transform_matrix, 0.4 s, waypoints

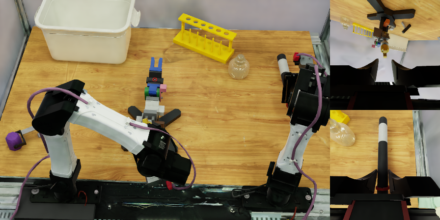R 379 -395 57, 85 1 -53, 1 -100 0, 32. L 116 74 182, 82 4 -57, -21 95 -23, 42. Camera -668 0 1199, 64 2 -77, 3 -100 0
right matrix: 0.527 0.010 0.850 0.379 0.005 -1.000 0.009 -0.395 0.850 0.000 -0.527 0.057; gripper: 0.032
left matrix: -0.536 -0.210 0.818 0.116 -0.310 0.950 0.041 0.074 -0.785 -0.232 -0.574 0.182; gripper: 0.042

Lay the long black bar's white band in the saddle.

right matrix: 0.517 0.017 0.856 0.382 0.004 -1.000 0.017 -0.396 0.856 -0.006 -0.517 0.067; gripper: 0.000
left matrix: -0.537 -0.216 0.815 0.116 -0.316 0.948 0.043 0.074 -0.782 -0.235 -0.577 0.183
